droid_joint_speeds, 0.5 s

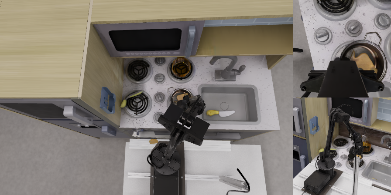R joints -30 13 48 43 41 -142, 214 -50 62, 14 39 -91, 97 -25 5, 5. Camera -1 -2 922, 29 10 -95, 4 -99 -9

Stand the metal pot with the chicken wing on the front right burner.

[-0.02, 0.05, 0.02, 0.04, -0.04, -0.09, 1.00]
